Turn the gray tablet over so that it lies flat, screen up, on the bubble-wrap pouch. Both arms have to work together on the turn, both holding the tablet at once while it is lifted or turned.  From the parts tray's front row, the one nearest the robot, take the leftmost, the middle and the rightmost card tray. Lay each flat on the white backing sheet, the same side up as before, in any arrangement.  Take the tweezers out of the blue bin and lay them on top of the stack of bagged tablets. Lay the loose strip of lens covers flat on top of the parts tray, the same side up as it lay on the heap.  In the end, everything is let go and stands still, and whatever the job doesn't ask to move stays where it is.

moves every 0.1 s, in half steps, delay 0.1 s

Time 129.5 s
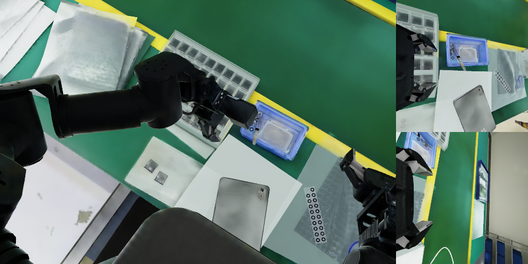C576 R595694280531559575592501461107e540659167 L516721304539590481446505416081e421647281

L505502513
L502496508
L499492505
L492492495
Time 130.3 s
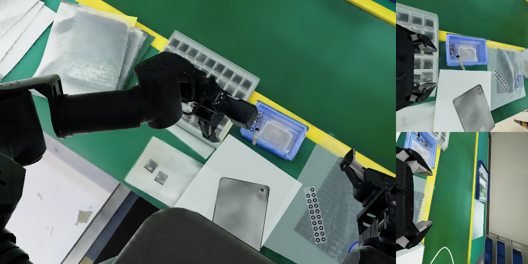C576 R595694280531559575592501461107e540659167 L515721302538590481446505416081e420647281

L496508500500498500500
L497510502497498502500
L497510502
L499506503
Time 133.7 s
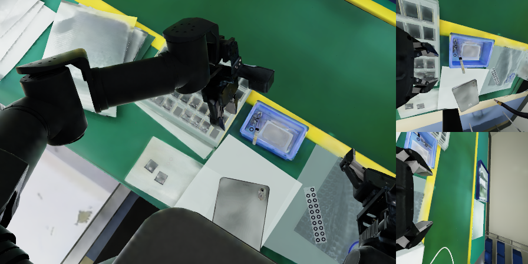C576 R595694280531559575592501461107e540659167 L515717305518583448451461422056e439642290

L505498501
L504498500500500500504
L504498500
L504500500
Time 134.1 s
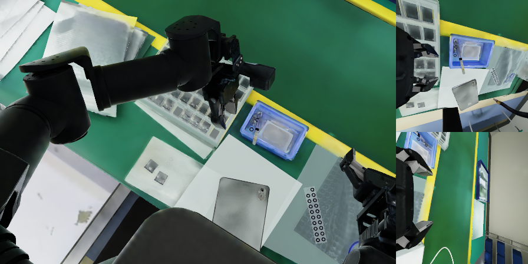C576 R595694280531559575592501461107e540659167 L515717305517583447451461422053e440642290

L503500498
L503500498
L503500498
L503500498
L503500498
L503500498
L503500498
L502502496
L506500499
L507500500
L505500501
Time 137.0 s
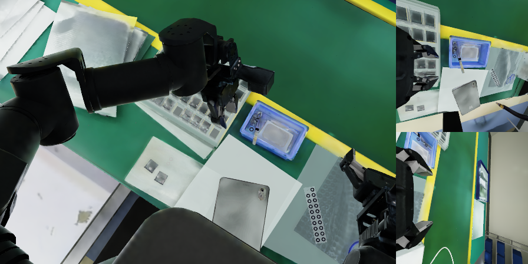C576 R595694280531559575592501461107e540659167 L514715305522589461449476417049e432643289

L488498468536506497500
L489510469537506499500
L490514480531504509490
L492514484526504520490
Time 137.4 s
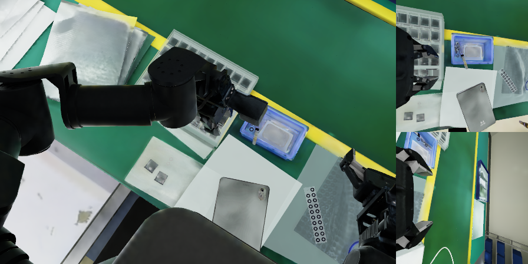C576 R595694280531559575592501461107e540659167 L510717302519597486448497415046e426644286

L505508492517504517468
L509506492510504513474
L507504500504500507469
L508498498500502500482
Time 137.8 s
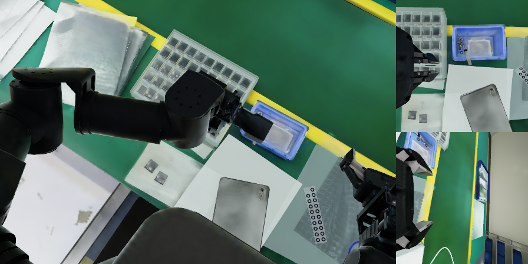C576 R595694280531559575592501461107e540659167 L510719302509599495447500415009e430645286

L505498497499500498492
L503498498
L503498498
L505498497
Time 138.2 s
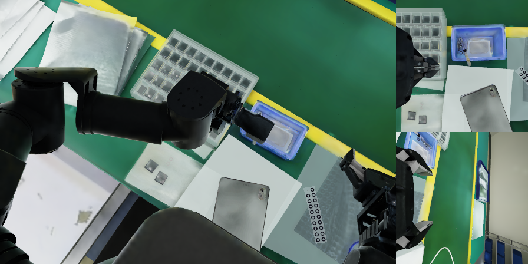C576 R595694280531559575592501461107e540659167 L510719302509599495447500415002e430645287

L503480498
L503462498
L504468502
L502486503
hold
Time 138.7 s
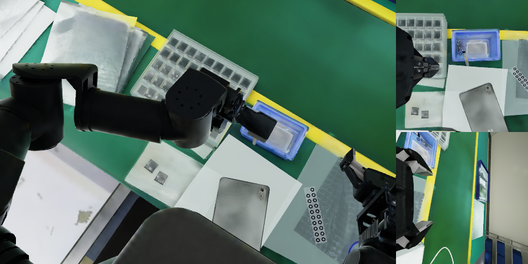C576 R595694280531559575592501461107e540659167 L510714301509599494447500415002e430644288

hold
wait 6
L483498475512500493499
L463496450522500487499
L445504416526500485499
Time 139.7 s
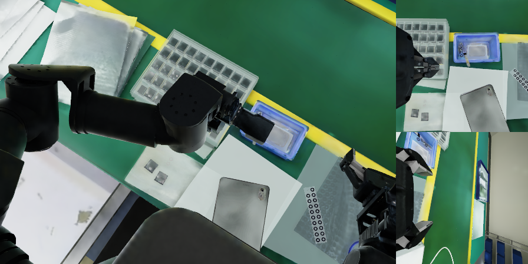C576 R595694280531559575592501461107e540659167 L507713299515599504448511415002e424645285

L439506410527500484499
L437510403525500483499
L434512406525500483499
L434522406526500485499e415510390
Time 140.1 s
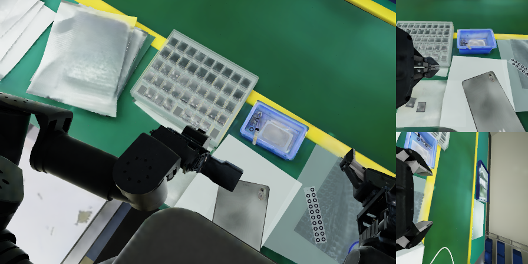C576 R595694280531559575592501461107e540659167 L497712285528592528453538421002e409647271

L434528406526500485499e416504375
L437548410524498486499
L441558421524496486499
L455564445515498491499
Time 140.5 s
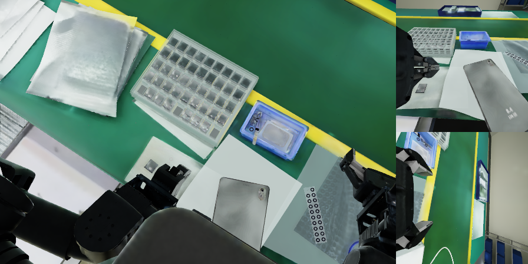C576 R595694280531559575592501461107e540659167 L487718271540578547460562432002e397647252

L472560465507498496499
L489538493
L495522496
L498508501500500500514
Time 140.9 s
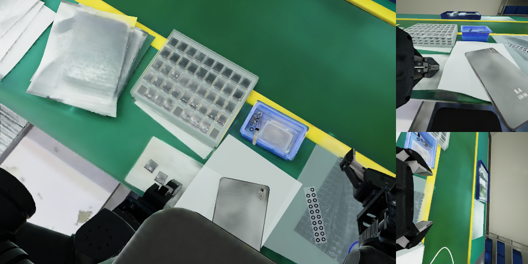C576 R595694280531559575592501461107e540659167 L484726266541576550462564434002e394646244

L500504500500500500509
L498502501500500500506
hold
hold
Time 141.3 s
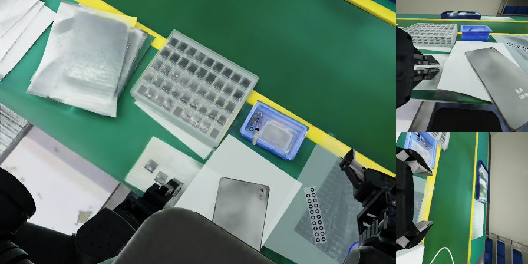C576 R595694280531559575592501461107e540659167 L484727266542576550462564434010e394646244

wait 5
R492502491497496499460 L492488491
R486506480496492500460 L487474482
R476512468491488501460 L496450498
R471516459489486502463e535482446 L508436521497498499500
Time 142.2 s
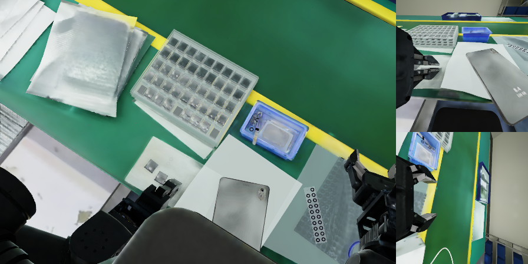C576 R593694277528560575593501464073e542658164 L482723265541576550462564434010e392646244

R464518452489480502476e543476435 L527434554487472482515
R465524442486478499486 L540444567475446466515
R460528440486478499500 L549448578473434458511e531524416
R457530440484478500500 L551456577471432459500e555532402
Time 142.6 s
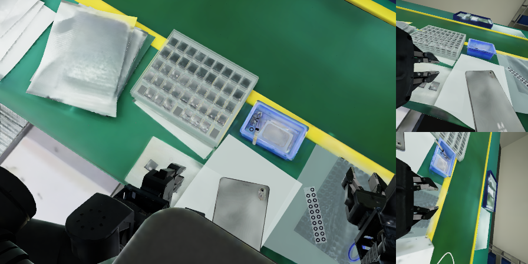C576 R585698267516567573598499479043e548654152 L489711276540576550495557418024e397648238

R458532441484478500500 L555466572469432460500
R459534443485476502500 L563470570471432459500
R463540445487476501500 L573478559471432459500
R465544446486478499500 L578486549469432460500
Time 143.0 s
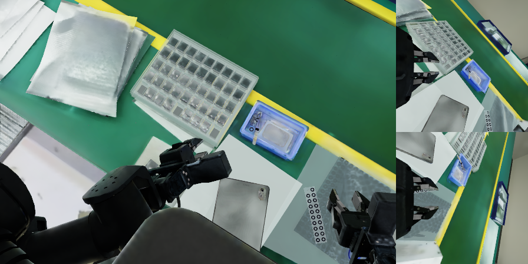C576 R578704257505573568600498495043e553649144 L502706289538577552548532418024e414654223

R467554452484478500500 L587494532469432460500
R471556459485478502500 L589498524469432460500
R483554471488482500500 L591506508468428458500e529522569
R489548481490486499500 L607508496461416451500e531518563
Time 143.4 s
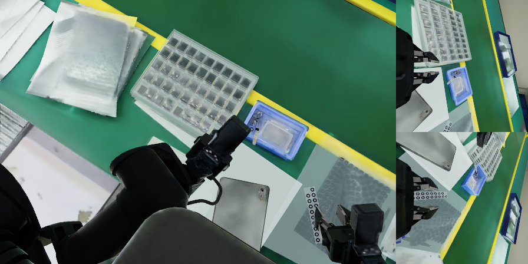C576 R572715249495580560600499509043e558645140 L517706292538576553578505437024e430658221

R495538491491488501500 L593516484457418456500e528514551
R499528498494490501500 L573526475457426463500e528510539
R504514502 L539524479473458481500
R501504502 L514512489493492497500
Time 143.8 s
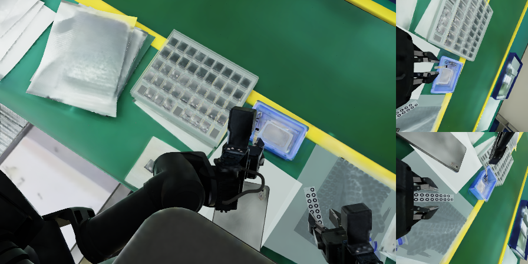C576 R571721247491582556599500516043e561644141 L530709288534579551594474478024e434660227

L504498500
L504498500
L504496500
L504496500
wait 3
R496514505502502499500 L505514513
R492528507500504500500 L511532526500498500500
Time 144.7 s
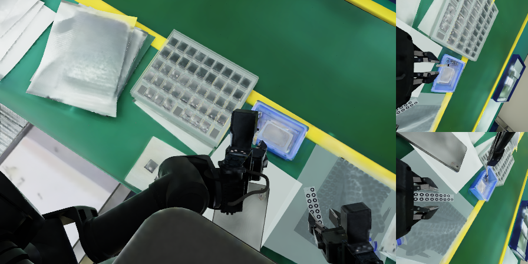C576 R572721248491582557599500516043e562645142 L531709289534579551594474477024e435660228

R490536503 L510538532
R496534505 L511534526e500506551
R499520503500502500483 L505520516500498500476e493504544
R499510498500502500483 L498508508503500501476
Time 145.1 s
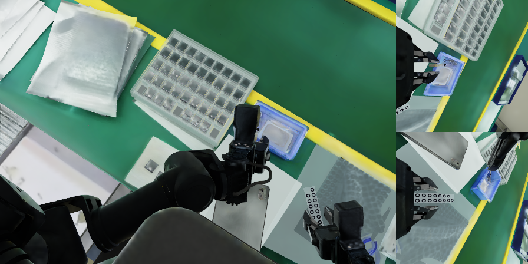C576 R571726249492582557599499514039e560646144 L533716294533579551594474479015e437661233

R496508493498500501488 L502500499500500500486
R494510490 L499502498500500500493
R494510490 L499502498500500500493
R494510490 L500502500500500500493
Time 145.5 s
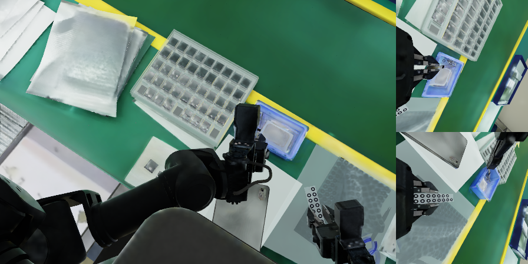C576 R571726250493581558599499514028e560646144 L534715294533579552594474479008e436661235

R494510490 L497504499
R495496491 L498486492
R495484491 L496466486
R496474493 L498454480e478500518
R503466501 L496454481e475500529
R505474504 L499472491
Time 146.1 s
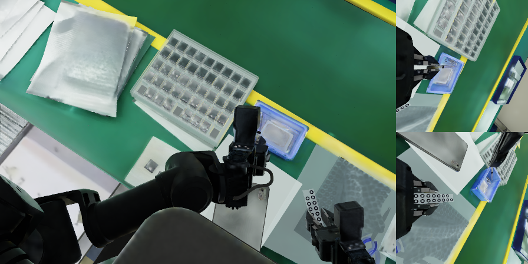C576 R570723248491583556599501514028e560646143 L532709290532579551595475479008e434661236

R506486506 L503486498
R505494504
R505494504 L501496502
R505492504
R505492504
R502494503
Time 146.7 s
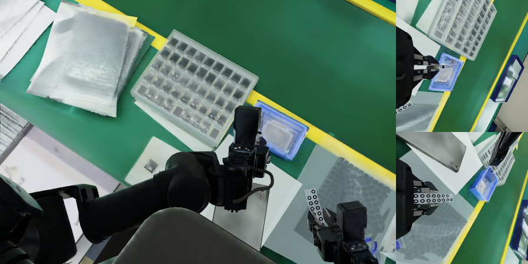C576 R570722248492582556599500514028e560645142 L532707290533579552594474479008e432661238

hold
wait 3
L477482500504498502493
L452464501507496503493
L421462512510494505493e429490514
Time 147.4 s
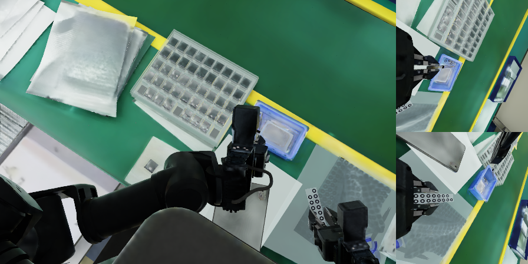C576 R570721249492582557599500514028e560645142 L529703290532578554595475479008e428660238

L401468525511492507493e415484518
R496480505 L394476533511492507493
R490458511 L393480536511490507493
R471442534 L390486543512490509493
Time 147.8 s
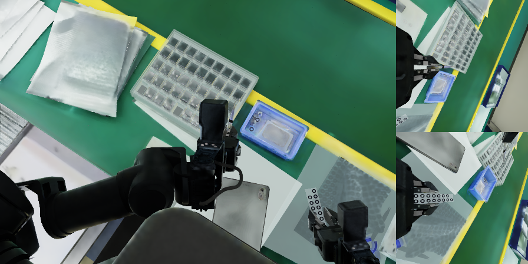C576 R569718249492583556599500514028e560646144 L509697296525575562597481483008e413656240

R456440552 L390490545514490508493
R440446571505502501500 L391492547513490506493e425462484
R436454576 L390496545512490509493e430460481
R431464579504502500500 L388498546512488509493
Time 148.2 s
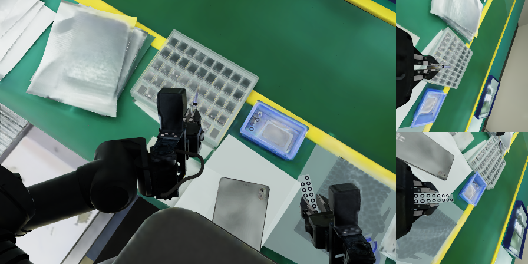C576 R559709259493583556599500512028e557651152 L488695305517570570598487489008e398649239

R430470582 L389500548512490509493
R427476581504502502500 L391502547512490509493
R429480580 L391502547512490509493
R429486580503502501500 L388508546512490509493
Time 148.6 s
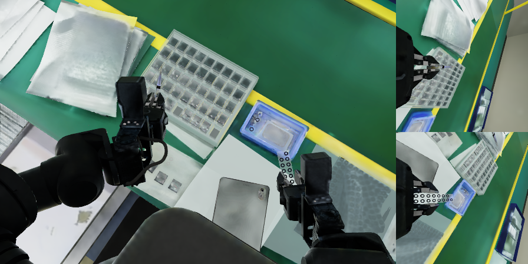C576 R546705273495582557600500510028e550657167 L468694315510564576599491495008e387641237

R429488580 L386512547512490509493e463460478
R426494579503502501500 L388516546512490509493e473466474
R429496580 L386516547512488509493
R427500576501502502500e462500576 L388522546511490510493
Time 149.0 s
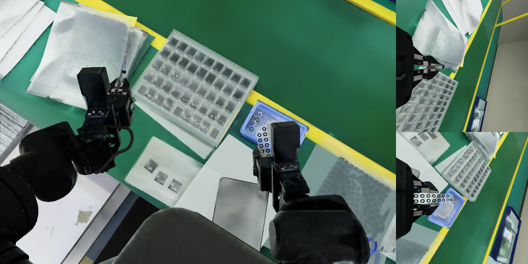C576 R533704287496582558600499508028e541660182 L447696325502557582600496501008e380634235

R430500577e467494573 L389524548511492510493
R433504580503502501500 L392532546507494508493
R431506579 L394538545e493490492
R441516577502502499500 L406552538e503504493
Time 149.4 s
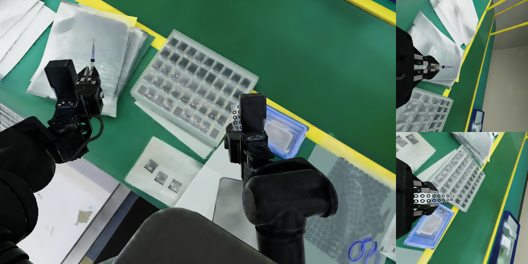C576 R518706301496581558600501505028e538658197 L428702334498553585600499503008e378631234

R448518580 L416562532
R453530573 L449558519
R460538569 L474548511
R478542546501498495500 L495528503
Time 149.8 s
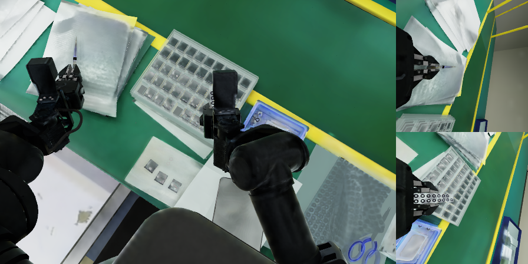C576 R505712315495581558600504504028e545652212 L417713338496553585600500505008e380633234

R503538528502498492500 L497512499
R503522512500500496514 L500502500500500500517
R505508504500500496514 L499502498500500500517
R506498506502500496511 L497502499500500500514
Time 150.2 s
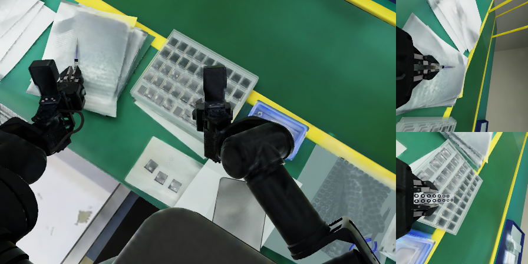C576 R505717318497581558600501504039e549647220 L416714338496553585600500505021e381634234

R505500504
hold
hold
hold
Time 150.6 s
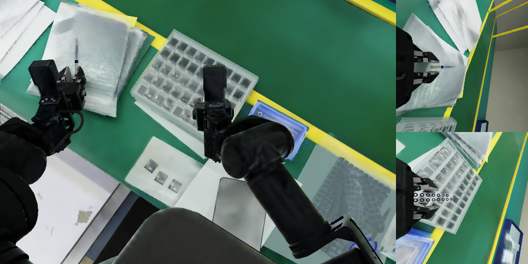C576 R505717318498581559600500504042e550647219 L416714338496553585600500505024e380633233

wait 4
R504478484 L507482480
R507456468 L513462460
R516446437498500504500 L533454431496504498500
R526450415493502504500e557514440 L547456416492506495500
R537466398487504505539e558512433 L563468406484510489500
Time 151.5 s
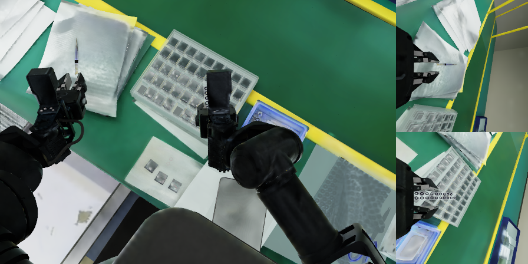C576 R508708310498582558600500504042e555649213 L421708329497554584600499504024e377629229

R540476396484506508539 L571476404476514484500
R543488393480508510528 L573484405473518481477
R542496391480508510509 L574488406473518481477
R544504390480508510500 L577494407473518481486e490474483
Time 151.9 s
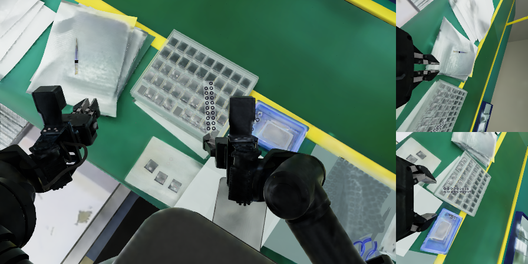C576 R517704287495589546600507498080e565651198 L436703308514568573599486495000e373619224

R543510388480508510500 L582496407472518480500e495482484
R543518388479508508500 L581500409472516480500
R540524388479508508500 L584504410473518481500
R538532389479508508500 L586508411472518480500
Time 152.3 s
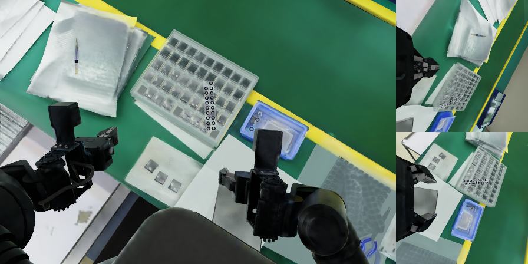C576 R524706268492593535599512492080e571650184 L450704292529576558595473488000e372617223

R535538391479508508500 L589508414472518480500
R525550398481506507500 L590512416474518480500
R517558408481506507500 L591514418473518479500e520538502
R503554435485506507500 L589520419472518480500
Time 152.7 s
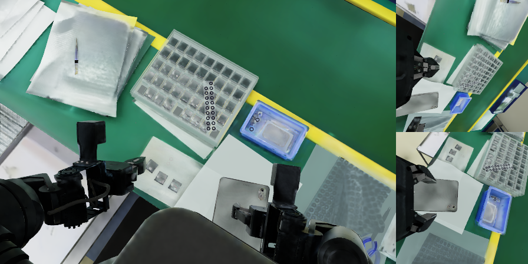C576 R530715246487597521598516485080e576647170 L469707272548581534588455483000e374622224

R496550463489506504500e481508481 L587522424474516480500
R492528484492502502500e483510494 L589528426474516480500
R493510492 L590532425472516480500
L586536434474516480500
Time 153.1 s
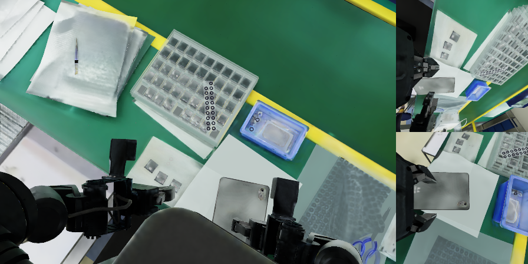C576 R529722241486598516597517482080e574648166 L486712256562578512579440484000e380631226

L583540441475516482500
L565538456480514486500
L551532472486510488500
L525518487493504492500e525522499
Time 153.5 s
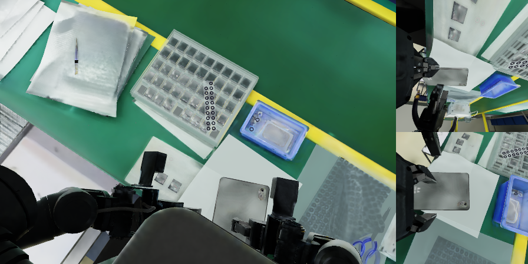C576 R530722241486598516597517482080e574648167 L499720247570571495570430487000e388641228

L509506495e512508493
hold
hold
hold
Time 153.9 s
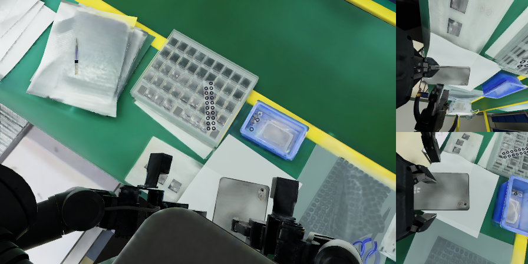C576 R529722241486598516597517482080e574648167 L501721246571570494569429487000e391643228

hold
R498524501500502500500 L507512500
R496548505 L515522502501502502500
R494546501 L523526503
R496532500 L524526502
R497516502 L527516498
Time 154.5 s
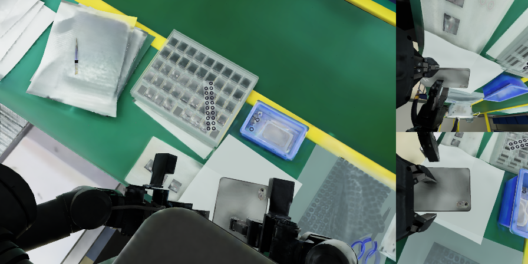C576 R529729242486598516597517482082e572649168 L503726247570571494570430486000e394646228

R495512503 L529504494
R492510502 L529498494
R487510505502504499495 L526498493
R489500504501502502494 L520496495
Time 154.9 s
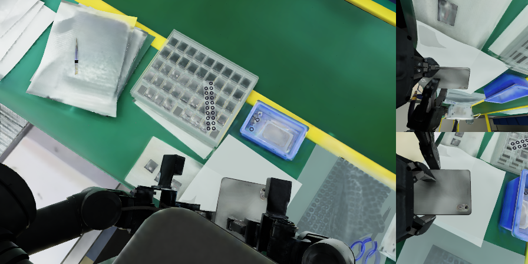C576 R528730242486598516597517482087e572650168 L507727246570571494570430486000e397648228

R489492502501502502494 L520496495
R488480503501500502504 L520496495
R485472502 L517496494
R474458504503498512500 L513496495
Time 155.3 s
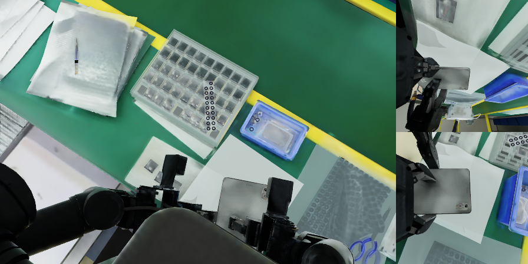C576 R530728242490598516597514480084e572649167 L508727246570571494570430486000e398648228

R468450505504498519500 L510496494
R464448505505498525500 L510496494
R458448504505498527500 L510496494
R455448503506498529500 L510496494
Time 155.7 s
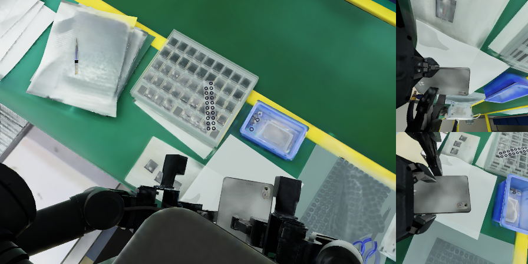C576 R529721242482597518596521480084e574648166 L508727246570571494570430486000e398648228

R454452504506498529500 L510496494
R457466502504498523500 L510496494
R461470500504496523490 L510496494
R460468499505496525490 L510496494
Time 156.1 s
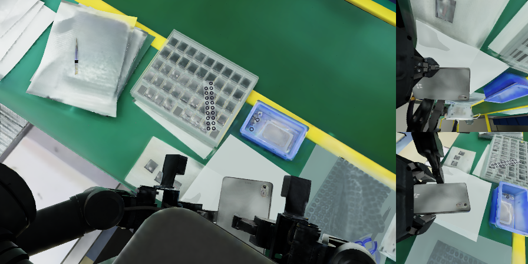C576 R528715243471594521592533480085e577646164 L508727246570572495570430486000e398648228

R461466498504496523490e497500490 L511496491
R461472498502498520492 L511496491
R466476497503498521478 L511496491
R469478495504496523479 L511496491
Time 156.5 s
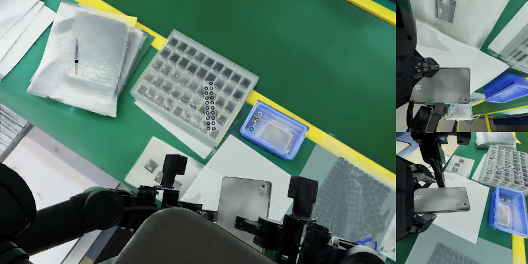C576 R527712244464590523589541481079e578644162 L508727246570572495570430486000e398648228

R473478493503496521482 L511496491
R477482493502498520491 L511494491
R487490494500498512495 L509496492
R500498496 L508496493
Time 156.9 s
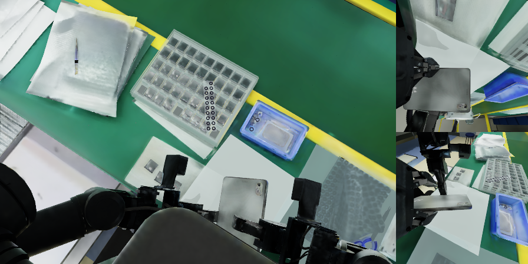C576 R524708243453585524584551483062e579643161 L508727246570571495570430486000e399649228

L507496496
L505496497
L503498498
hold
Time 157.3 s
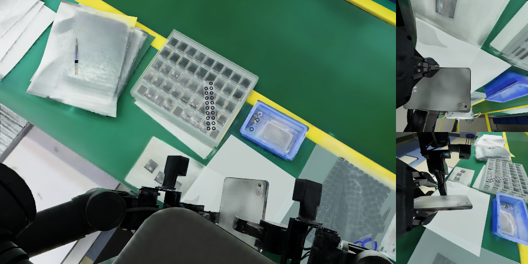C576 R524709242453585523584551483062e579643161 L509726245570571494570430486000e399649228

hold
R503494498503500512475
R508492498504500523475
R519498496503502521482
